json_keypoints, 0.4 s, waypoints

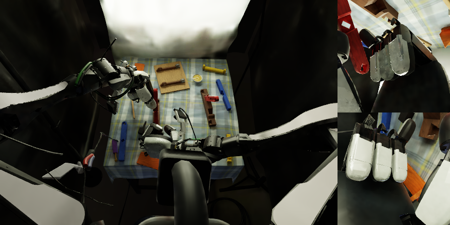R 325 68 44, 47 8 -88, 21 -98 2, 37, tips 45 103 68, 46 41 74, 24 75 6, 38 73 -9, 50 73 -26. L 409 88 91, -24 -87 -42, 83 4 -56, 18, tips 39 -94 70, 39 -49 73, 23 -73 11, 38 -73 -4, 48 -73 -18. Camera -12 25 755, 50 1 -86, 3 -100 1
{"right": {"points": [269.2, 57.9, 150.1, 319.1, 95.1, 43.7, 331.0, 39.9, 45.0], "thumb": [44.6, 103.3, 68.0], "index": [46.0, 40.8, 74.0], "middle": [23.9, 75.5, 5.6], "ring": [38.2, 72.9, -8.8], "little": [49.6, 72.7, -26.0]}, "left": {"points": [438.3, 192.7, 140.9, 424.8, 88.4, 80.1, 393.2, 87.0, 101.3], "thumb": [38.7, -93.6, 70.3], "index": [38.9, -48.7, 72.8], "middle": [23.0, -72.7, 11.3], "ring": [38.2, -72.6, -3.5], "little": [47.6, -73.1, -18.3]}}

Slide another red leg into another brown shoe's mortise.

{"right": {"points": [273.3, 59.9, 162.1, 326.3, 104.2, 59.2, 339.1, 42.8, 58.4], "thumb": [44.6, 102.5, 67.8], "index": [46.0, 41.3, 73.9]}, "left": {"points": [465.4, 174.9, 141.8, 429.7, 73.7, 87.1, 413.1, 75.5, 98.2], "thumb": [38.7, -93.9, 70.4], "index": [38.9, -48.6, 72.9]}}
